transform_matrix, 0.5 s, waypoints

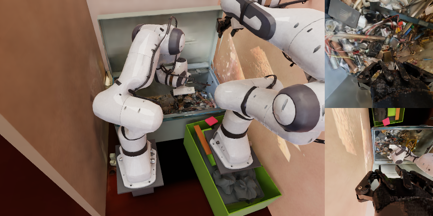R 308 -249 662, 34 -1 -94, 0 100 -1, 56. L 472 -111 87, -1 -5 -100, 5 100 -5, 31. Camera -468 189 1138, 64 -12 -76, -19 -98 -1
right matrix: -0.942 0.000 0.336 0.308 -0.002 1.000 -0.005 -0.249 -0.336 -0.005 -0.942 0.662; gripper: 0.056
left matrix: -0.999 0.052 -0.012 0.472 0.052 0.998 -0.047 -0.111 0.009 -0.047 -0.999 0.087; gripper: 0.031

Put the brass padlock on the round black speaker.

right matrix: -0.942 -0.001 0.337 0.308 -0.003 1.000 -0.005 -0.249 -0.337 -0.006 -0.942 0.662
left matrix: -0.890 -0.441 -0.115 0.386 -0.448 0.893 0.039 0.058 0.085 0.087 -0.993 0.126; gripper: 0.020
